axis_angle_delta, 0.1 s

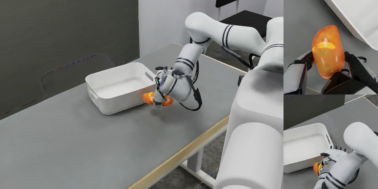R 324 218 63, 9 3 -100, 85 -52 7, 62, tips 36 26 153, 38 114 159, 11 69 89, -8 71 85, -27 74 81. Camera -651 618 802, 78 -26 -56, -31 -95 1

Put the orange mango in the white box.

position: 1.9 1.6 5.2; rotation: 0.11 -0.25 0.96 4.6; gripper: 1.8; thumb: 0.0 -0.1 0.0; index: 0.0 0.0 0.0
